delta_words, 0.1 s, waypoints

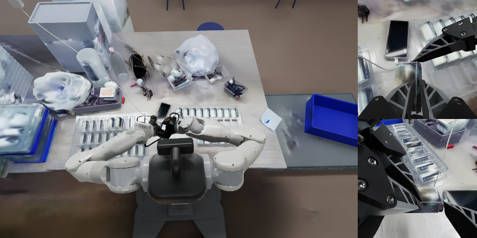R -123 1092 492, -73 65 23, 32 2 95, 78. L -136 1079 490, 25 84 48, 94 -9 -33, 6. Camera 1232, -1 89 46, 100 2 0

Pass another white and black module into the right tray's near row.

R left 1 up 1 tipaway 0 close 3 L left 2 away 1 tipaway 0 close 6
